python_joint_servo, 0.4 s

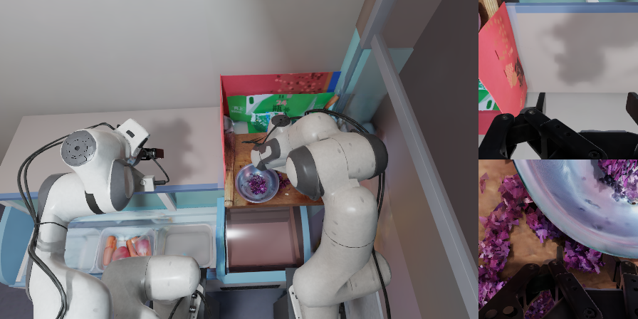R joints 14 25 -1 -131 -1 156 34, 516 -128 15, 0 0 -100, 37 93 0, 48. L joints 3 -64 9 -160 4 126 4, 345 314 405, 48 0 -88, -3 100 -2, 87. Camera -102 -1 1136, 51 2 -86, 0 -100 -2
right.servo_j([0.248, 0.439, -0.014, -2.278, -0.010, 2.715, 0.599])
right.gripper.move(0.048)
left.servo_j([0.057, -1.110, 0.153, -2.798, 0.062, 2.192, 0.074])
left.gripper.move(0.087)

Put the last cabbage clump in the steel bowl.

right.servo_j([0.248, 0.437, -0.013, -2.277, -0.009, 2.713, 0.600])
